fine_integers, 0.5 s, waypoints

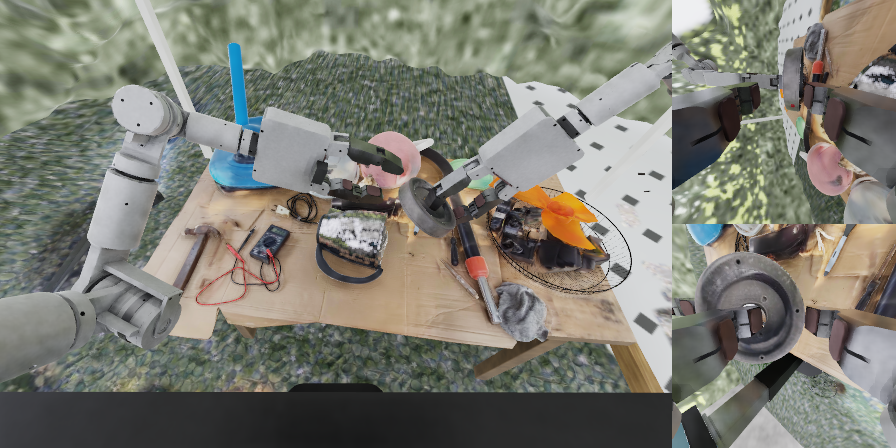R 527 -260 914, -1 57 -82, -1 -82 -57, 64. L 529 -114 1013, -1 -94 -33, 1 33 -94, 80. Base. Head 0 52. Camera 62 -2 1461, 62 0 -79, 0 -100 0
52675,-26009,91448,-25356,101,149,6374,52935,-11386,101345,-133,-25649,18129,7961,0,0,0,-1,9094

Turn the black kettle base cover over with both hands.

52675,-26013,91441,-25357,109,144,6278,53179,-12534,100469,-84,-25686,18130,7968,0,0,0,0,9102
